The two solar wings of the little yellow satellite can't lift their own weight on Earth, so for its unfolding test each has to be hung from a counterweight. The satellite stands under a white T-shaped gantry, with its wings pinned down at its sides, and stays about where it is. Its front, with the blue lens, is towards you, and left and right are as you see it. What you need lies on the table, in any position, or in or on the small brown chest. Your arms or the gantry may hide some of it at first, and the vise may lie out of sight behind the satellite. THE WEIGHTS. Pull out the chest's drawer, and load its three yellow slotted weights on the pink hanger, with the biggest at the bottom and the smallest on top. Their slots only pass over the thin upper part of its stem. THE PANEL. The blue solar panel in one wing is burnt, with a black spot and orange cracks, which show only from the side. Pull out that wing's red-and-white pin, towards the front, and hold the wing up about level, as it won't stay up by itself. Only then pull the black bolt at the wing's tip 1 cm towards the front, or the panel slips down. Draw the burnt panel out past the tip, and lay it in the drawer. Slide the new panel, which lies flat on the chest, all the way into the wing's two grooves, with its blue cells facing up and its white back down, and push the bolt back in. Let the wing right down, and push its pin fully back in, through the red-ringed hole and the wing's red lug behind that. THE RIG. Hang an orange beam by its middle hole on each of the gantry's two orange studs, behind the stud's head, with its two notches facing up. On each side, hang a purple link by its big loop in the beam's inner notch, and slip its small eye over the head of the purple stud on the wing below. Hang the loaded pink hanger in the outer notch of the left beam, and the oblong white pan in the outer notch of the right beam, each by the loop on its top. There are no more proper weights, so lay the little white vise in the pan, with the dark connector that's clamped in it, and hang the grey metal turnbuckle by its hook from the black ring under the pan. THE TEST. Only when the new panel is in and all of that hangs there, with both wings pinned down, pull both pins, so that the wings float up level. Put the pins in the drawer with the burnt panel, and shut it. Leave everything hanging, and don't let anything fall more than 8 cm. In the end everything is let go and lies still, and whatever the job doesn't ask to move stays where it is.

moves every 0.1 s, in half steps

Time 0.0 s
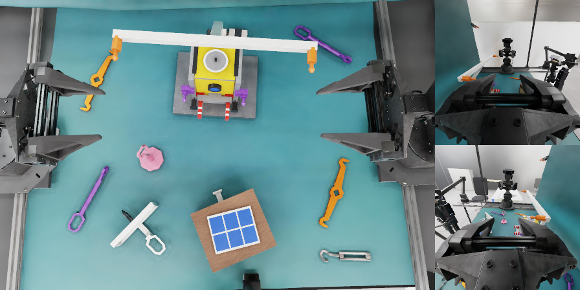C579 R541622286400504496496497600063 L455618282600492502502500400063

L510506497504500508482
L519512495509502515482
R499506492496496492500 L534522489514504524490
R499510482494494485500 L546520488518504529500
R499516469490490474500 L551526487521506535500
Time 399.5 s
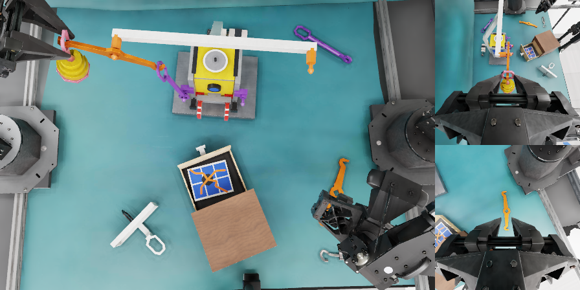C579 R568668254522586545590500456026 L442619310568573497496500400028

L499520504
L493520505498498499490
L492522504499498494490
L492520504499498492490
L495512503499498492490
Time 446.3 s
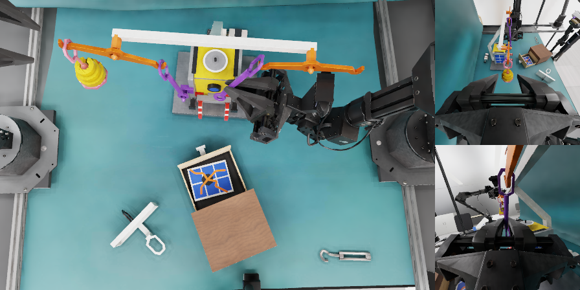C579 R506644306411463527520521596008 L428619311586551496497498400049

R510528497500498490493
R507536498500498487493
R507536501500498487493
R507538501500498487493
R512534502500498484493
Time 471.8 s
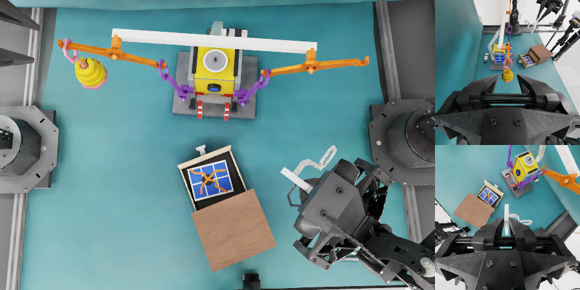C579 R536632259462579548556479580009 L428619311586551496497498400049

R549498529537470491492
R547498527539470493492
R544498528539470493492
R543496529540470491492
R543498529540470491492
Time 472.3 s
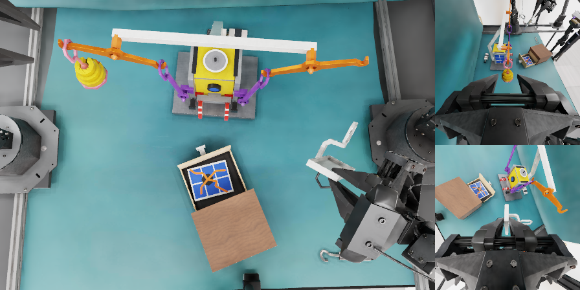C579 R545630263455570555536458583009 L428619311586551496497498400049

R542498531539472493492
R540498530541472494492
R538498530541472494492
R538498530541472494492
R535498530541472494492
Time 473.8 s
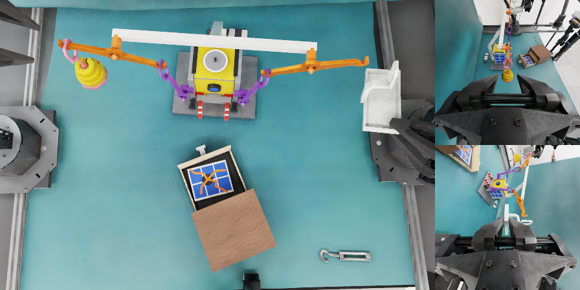C579 R569627282422532554479406526009 L428619311586551496497498400049

R510502536545478505492
R507502533543478506492
R504500521531486506492
R496502515522492507492
R489504514519498508492
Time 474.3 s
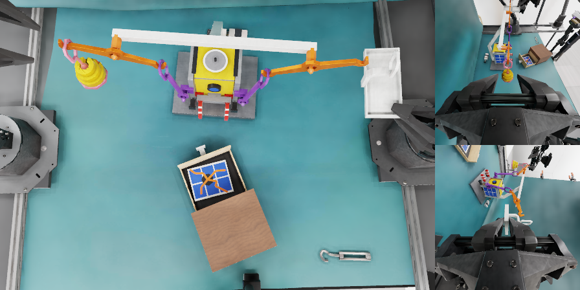C579 R570628288415523548477403506009 L428619311586551496497498400049

R487504513517500508492
R487504510513502506492
R485504509511502506492
R484504508511502506492
R484504508511502506492
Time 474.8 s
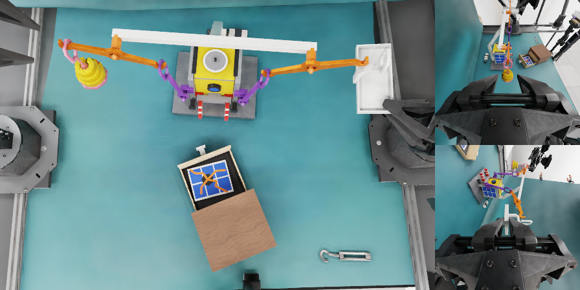C579 R568629290415522548477403504009 L428619311586551496497498400049

R485504506511502506492
R491502505511502506492
R494500501511502506492
R496498499512502504492
R497498500510502503492
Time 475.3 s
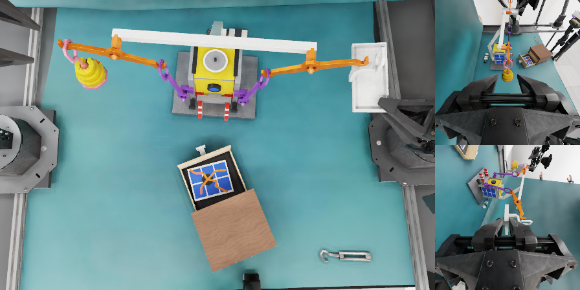C579 R567630290415522548477403503009 L428619311586551496497498400049

R497500500510502503492
R498500499509502505492
R498500499509502505492
R498498499509502505492
R490502500510502503492
R483506499512504502492
R478510503512506502492
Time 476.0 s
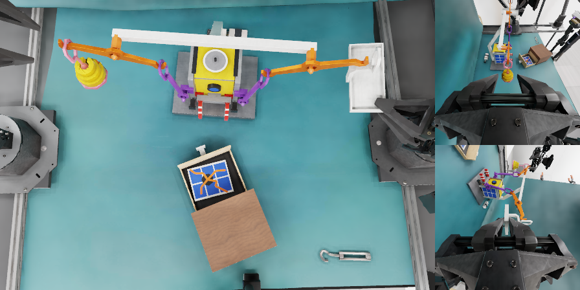C579 R565630291415523548476403504009 L428619311586551496497498400049

R475510503513506500492
R476512501513504500492
R476514501512504497492
R482516501511502499492
R486518502511502499492
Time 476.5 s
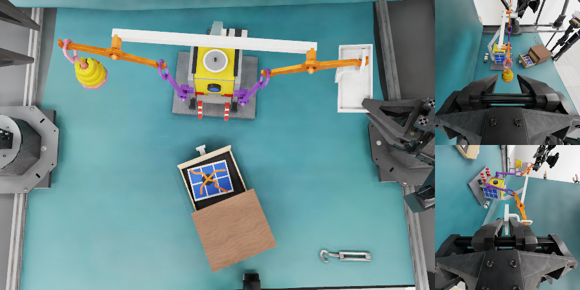C579 R561633291417525550474404504009 L428619311586551496497498400049

R496518499512500502492
R501520498512500502492
R504520498512500504492
R502522497511500506492
R498522499512500514492
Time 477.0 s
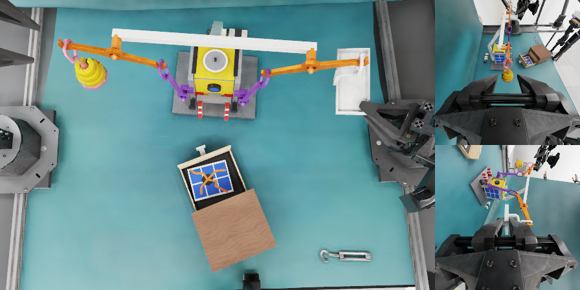C579 R562636291417523550475403504009 L428619311586551496497498400049

R493520502512502520492
R493514502513500516492
R490510503513500516492
R488510503512500520492
R488510506513502518492
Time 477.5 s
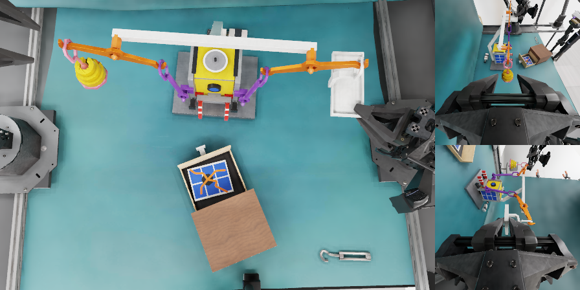C579 R560639291414512550488401503009 L428619311586551496497498400049

R488510508513502518492
R487510507512502520492
R489508507511502519492
R492506507511502512492
R498504506511500506492
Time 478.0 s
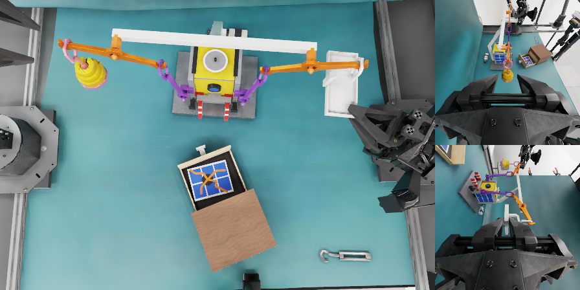C579 R558640291414502551499400502009 L428619311586551496497498400049

R501504508510500503492
R501504506510500503492
R501502506509500502492
R501502506509502502492
R501502506509500502492
R501502506510502500492
R501502506510502500492
R501502506510502500492
R501502506509502502492
R501502506509502502492
R501502506509502502492
R501502506509502502492
R501502506509502502492
R501502506509500502492
R501502506509502502492
R501502506509502502492
R501502506509502502492
R501502506509500502492
R501502506509500502492
R501502506509502502492
R501504506509502502492
R501504506509502502492
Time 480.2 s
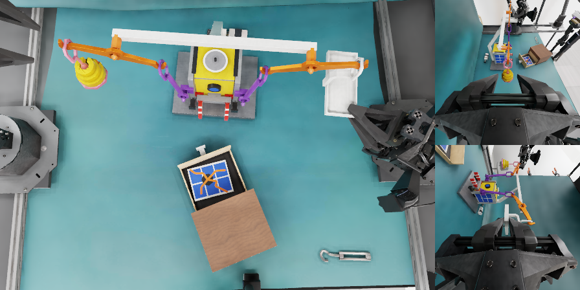C579 R558640291414501551499400502009 L428619311586551496497498400049

R501502506509502502492
R502502507509502502492
R501502506509500502492
R501502506509500502526
R501502506509500502526
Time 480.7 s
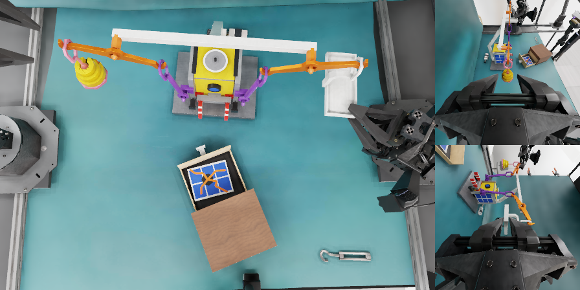C579 R558640291414501551500400502023 L428619311586551496497498400049

R514502496509500502519
R526500483509500502500
R534500476509498502500
R537498476508498503500
R531496496501514498500
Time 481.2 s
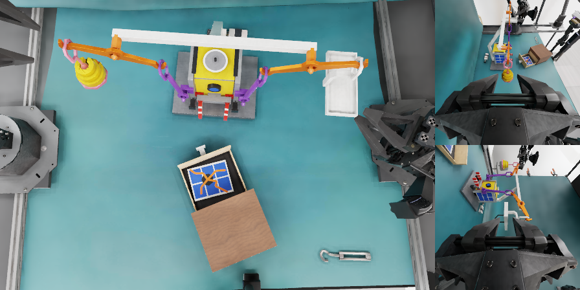C579 R563640288414501551500400501033 L428619311586551496497498400049

R523494519495530493500
R518494532490540490500
R518494535490544487500
R518494535490544487500
R519492533490542487500
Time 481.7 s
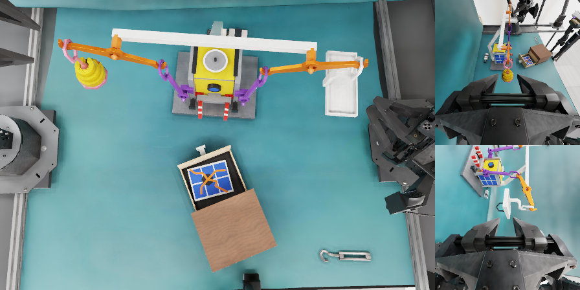C579 R568639294432516572491401514033 L428619311586551496497498400049

R519492531487542487500
R519492531486540486500
R516492531484540485500
R516492531482538484500
R515492530481538485500
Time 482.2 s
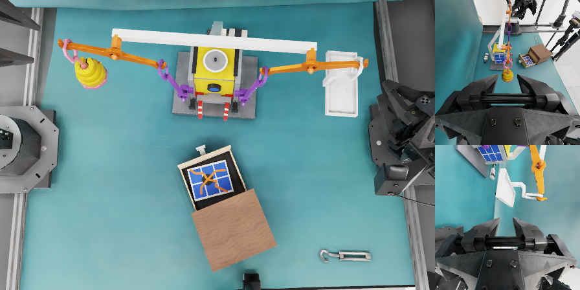C579 R573638301458537583485407534033 L428619311586551496497498400049

R512492530480538484500
R511492532477536487500
R509492533476536489500
R509490533472534490500
R507490536471532492500
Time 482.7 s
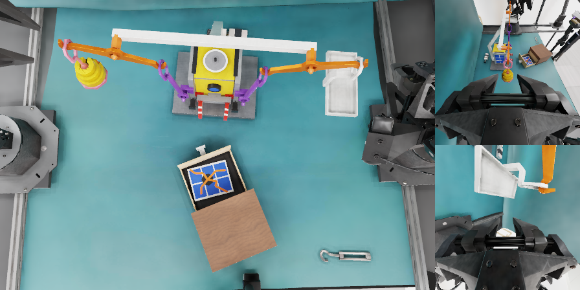C579 R576636308484559579487419557033 L428619311586551496497498400049

R504488539468532495500
R505484542467530497500
R503482551468530502500
R502482555465530508500
R501486567467528512500
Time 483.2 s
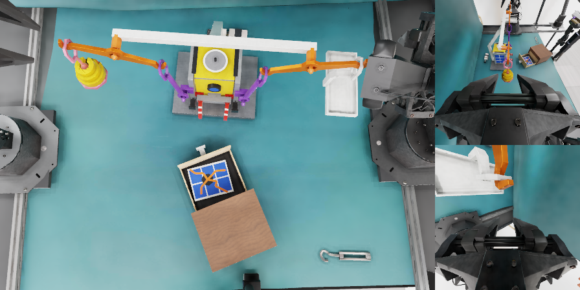C579 R578632318496579561502439579033 L428619311586551496497498400049

R499488576469526514500
R489504581470522515500
R480518583473518514500
R478524569478514511500
R467530564477510513500
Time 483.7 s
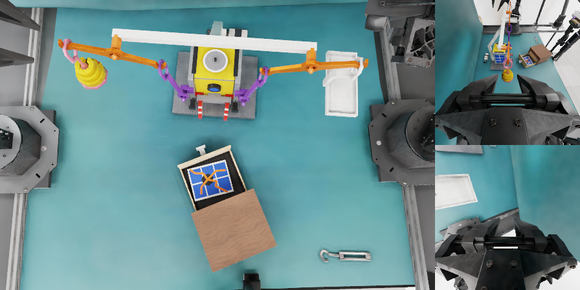C579 R577632332493589546518456588033 L428619311586551496497498400049

R454538561476506517500
R453542562475506519500
R447546557478502518500
R439550551478498518500
R433552546478496521500
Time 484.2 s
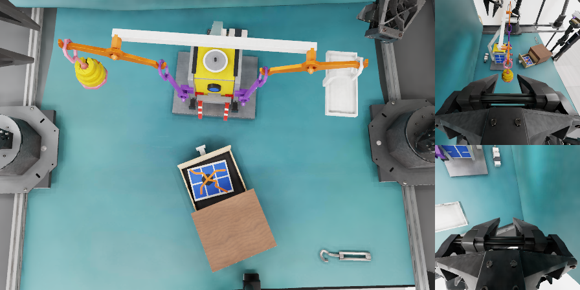C579 R565639343478593529522475594033 L428619311586551496497498400049

R454540535483500515500
R454542530486498512500
R445548528484494513500
R435556530485490516500
R454546525487496513500
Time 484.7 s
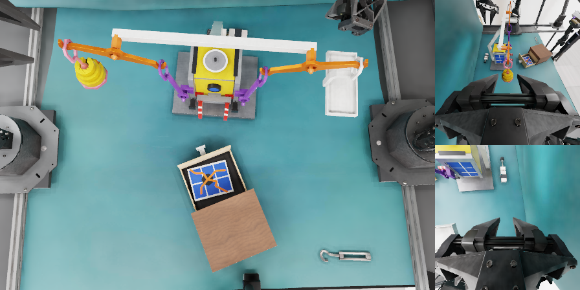C579 R554646348466592520517486597033 L428619311586551496497498400049

R453546521488496511500
R444552516487494513500
R435560515486492514500
R450548511490494510500
R450550511490496510500
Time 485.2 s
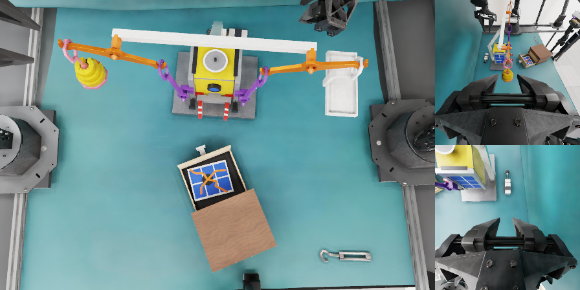C579 R542655351455589511511494599033 L428619311586551496497498400049

R443558511491496511500
R434564512492496514500
R451548507493498509500
R454550510493500509500
R454552512494500508500
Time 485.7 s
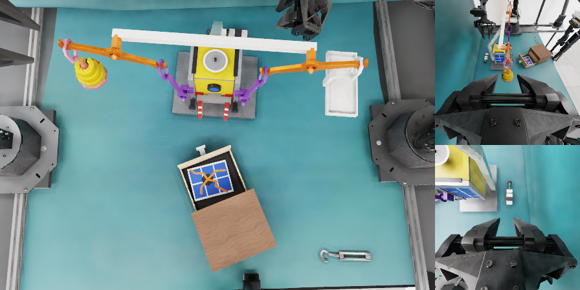C579 R531664353447585506508498600033 L428619311586551496497498400049

R454556512494502508500
R458550510495502506500
R474538507496502505500
R479532507
R481530508
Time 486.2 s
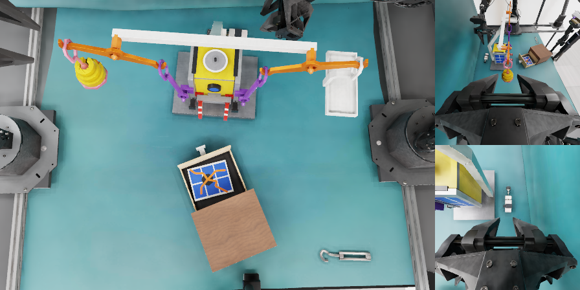C579 R524671355443582505508499600033 L428619311586551496497498400049

R483532505496502502500
R485528506
R488526506
R489526504497504500500
R489526504
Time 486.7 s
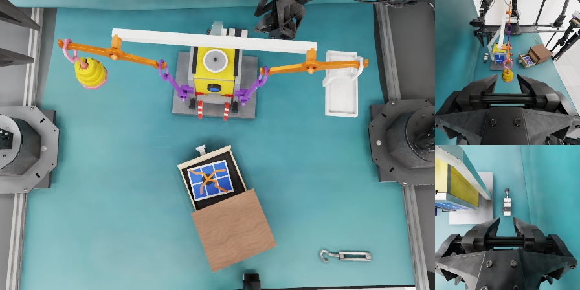C579 R521674356442581506509499600033 L428619311586551496497498400049

R490526503
R493520502
R499516502
R500512500
R500514500
R500514500
R501514498
R501514498
R501516498
R501514498
R500512500
R501516498
R503516500
R503514500
R501516498
R501514498
R501514498
R501514498
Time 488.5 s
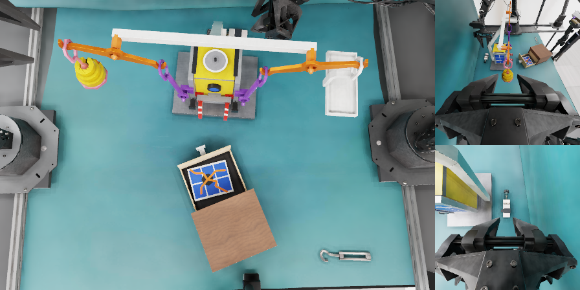C579 R520675357442581506509499600033 L428619311586551496497498400049

R502516497
R501512498
R501510498
R503510500
R503510500
R503510500
R501510498
R501510498
R501508498
R503504500
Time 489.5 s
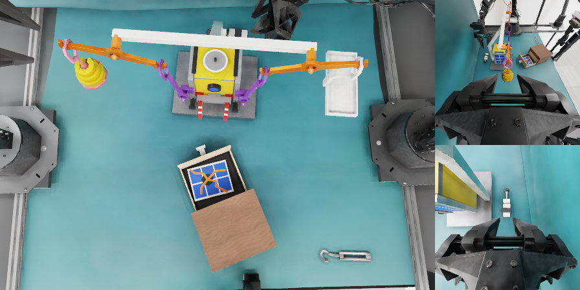C579 R520676357442581506509500600033 L428619311586551496497498400049

hold
hold
R496526499500500500512
R490546500500500500512
R493540499498500499507
R494538498
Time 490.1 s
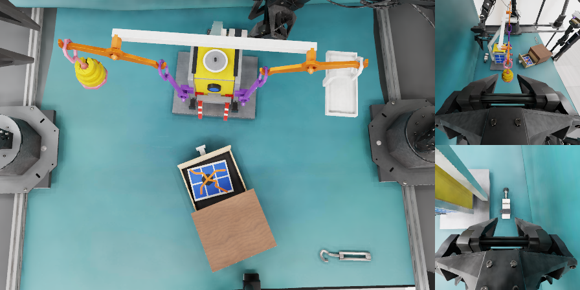C579 R519681357442581506509500600044 L428619311586551496497498400049

R496536499
R494536498
R494532498
R492526497
R496516499
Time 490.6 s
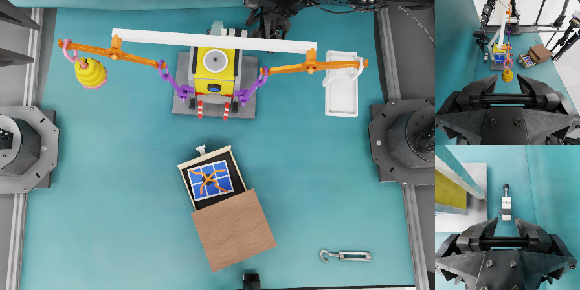C579 R517688357442582505510500600044 L428619311586551496497498400049

R494512501
R493512502
R492508504
R492508501
R493510499
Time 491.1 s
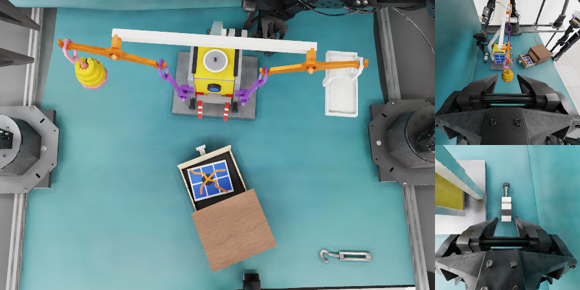C579 R517691357443582505510501600044 L428619311586551496497498400049

R493508502
R493504502
R496498502
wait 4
R499496502
hold
hold
hold
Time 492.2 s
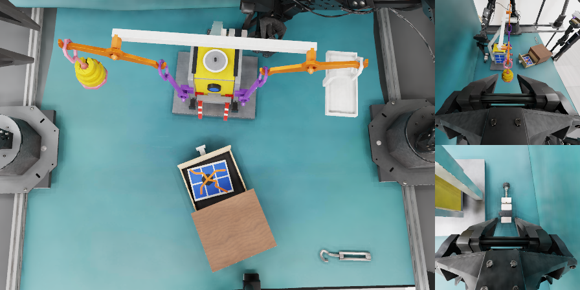C579 R516692357443582505510500600044 L428619311586551496497498400049

R499500502502500501468
R499500502502500501468
R499500502500500500481
R501500498500500500490
R501500498500500500490
R500500500500500500490
R500472500
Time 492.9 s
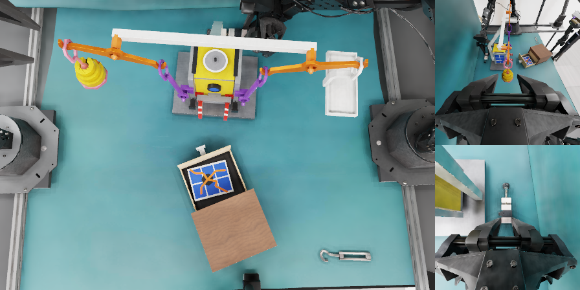C579 R516692358442582506509500600024 L428619311586551496497498400049

R499442502500502503490
R509426502502500504490
R518420504505496504490
R542436492502488501490
R565448485500480500490
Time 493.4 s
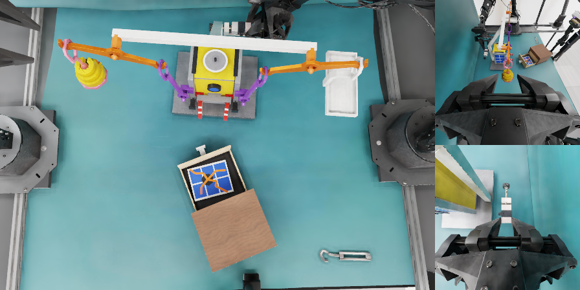C579 R518680355441581502502499600024 L428619311586551496497498400049

R579462478498478499490
R584466475498472499490
R582468471498466499490
R562476480498476499490
R560480476498474499490
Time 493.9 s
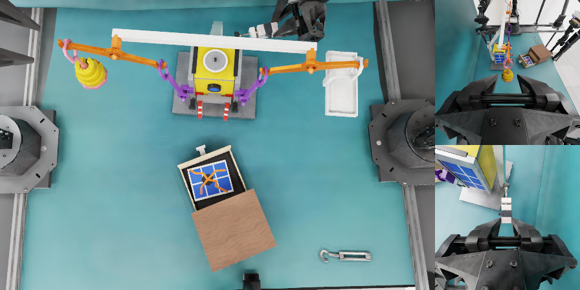C579 R532673350443581489479499598024 L428619311586551496497498400049

R564480471498466499490
R571476465497460500490
R572476468497460500490
R569476468497460498490
R569476468497458498490
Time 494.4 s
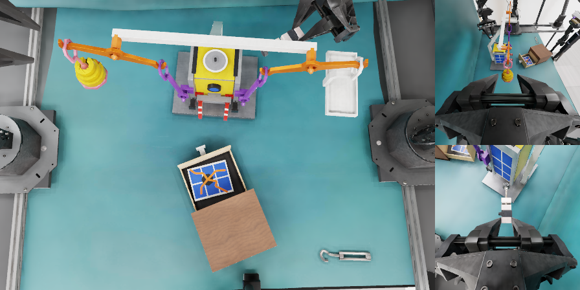C579 R545667343450581471448498586024 L428619311586551496497498400049

R566474468498458499490
R566472471498458499490
R565470473498458499490
R564470474498458499490
R564468474498460499490
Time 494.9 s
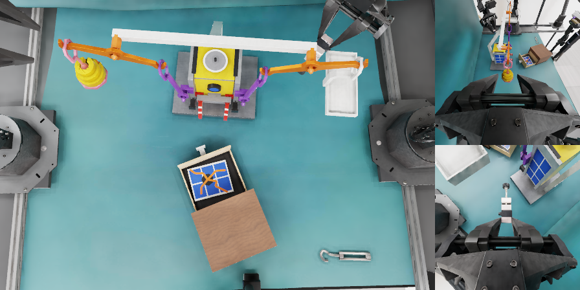C579 R558663337462581457424499565024 L428619311586551496497498400049

R564468474498460499490
R565464473498458499490
R564460474500458497490
R559452468500458497490
R554444458498456496490
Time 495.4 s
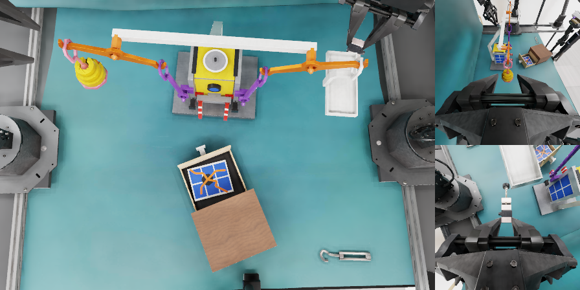C579 R572653329480582446405499532024 L428619311586551496497498400049

R540424443497460498490
R529408428497462498490
R514408427496470499490
R508416432496478499490
R496448453498490499490
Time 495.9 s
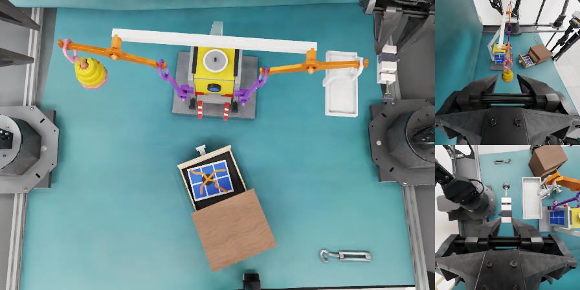C579 R576635316493582443400498509024 L428619311586551496497498400049

R488472470
R487490482
R487496487
R486502489
R483504492
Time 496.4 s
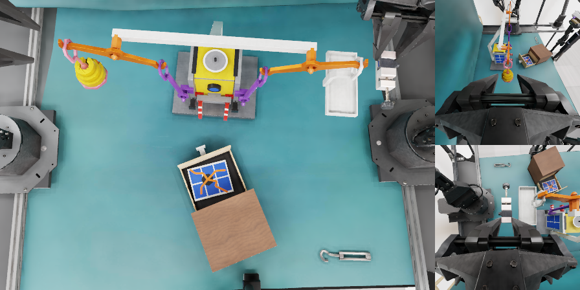C579 R573633313494582443400498508024 L428619311586551496497498400049

R483504492496500499490
R484504495
R490504497
R496506499495502496490
R497506500495502496490
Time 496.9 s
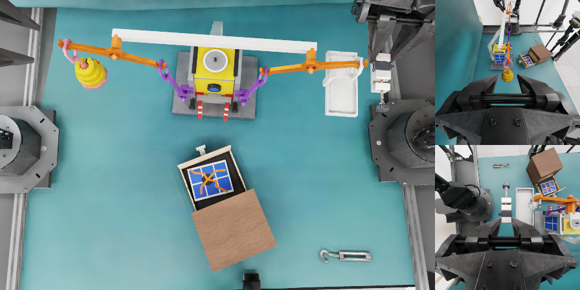C579 R571633312494582443400497507024 L428619311586551496497498400049

R498504499495502496490
R497504500495500496490
R500504500495502496490
R500504500495500496490
R500504500495500496490
hold
R500504500495500496490
R500504500495502496490
R498504499495500496490
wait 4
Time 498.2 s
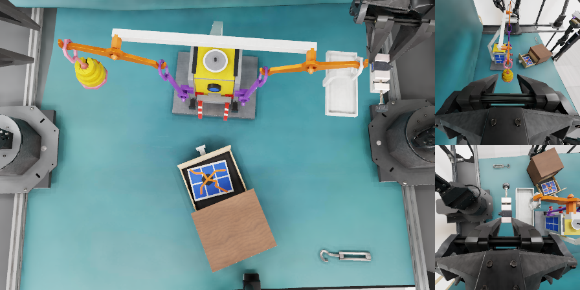C579 R571634312495582443400498507024 L428619311586551496497498400049

hold
hold
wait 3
R489500501
R480500502498502499490
R472502503
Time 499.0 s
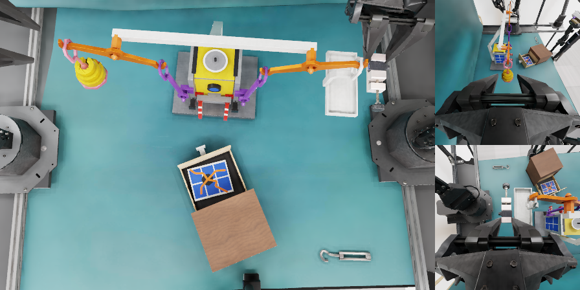C579 R569634312495581441400500508024 L428619311586551496497498400049

R470502502
R469500504
R468500502500500500490
R469500504
R468500502500500500490
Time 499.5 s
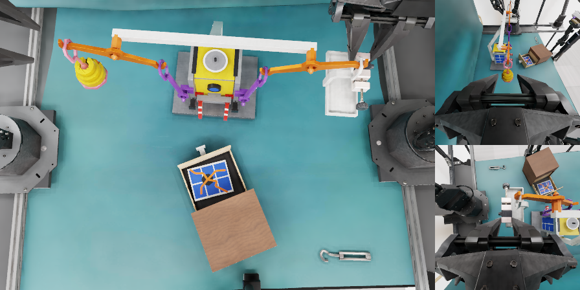C579 R562634312496581441400501508024 L428619311586551496497498400049

R469500504
R472500503499500502490
R480500502
R489506501
R496512499
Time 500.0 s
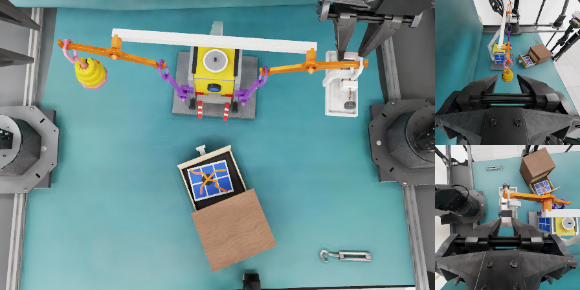C579 R558635313496580440400501508024 L428619311586551496497498400049

R498510499
R500512497
R501516496
R501520496
R500520497
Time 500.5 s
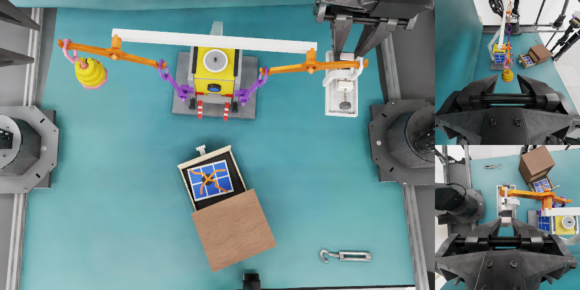C579 R557636313495581441400501509024 L428619311586551496497498400049

R501514496
R504510495
R504508495
R504506495
R504506495
R504506495
R505506497
R505506497
R505506497
R505504497
R504506495
R504506495
R505506497
R505506497
R504506495
R505506497
R505506497
R505506497
R505506497
R505506497
R504506495
R504506495
R505506497
R505506497
R505506497
R505506497498500499514
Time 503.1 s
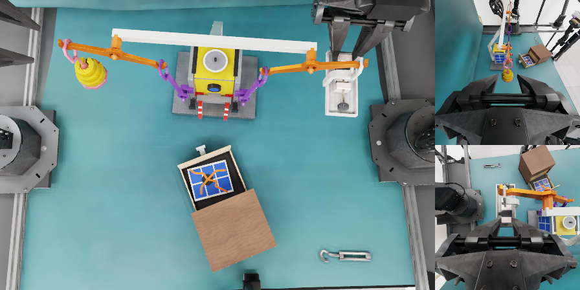C579 R557637313495580441400501509024 L428619311586551496497498400049

R504504495498498499512
R505492509498500499508
R507478521
R505468529
R507464533502504501500
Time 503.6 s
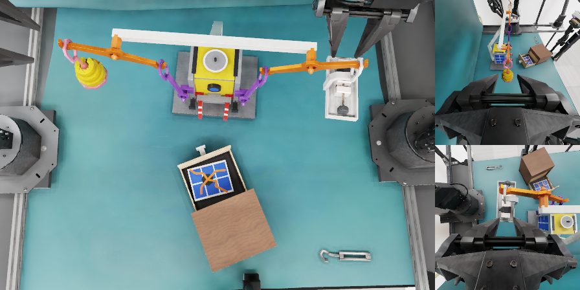C579 R557634315497580440400502508035 L428619311586551496497498400049

R507464533
R508464532503506500500
R515458520511516496500
R524454509519528492500
R527450501525536491500
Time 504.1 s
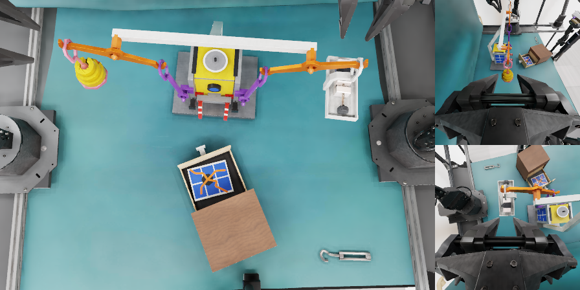C579 R559626319494583445402505519035 L428619311586551496497498400049

R528448497526538493500
R526448490525538494500
R522448485527538496500
R517442472526538500500
R511440460526536503500
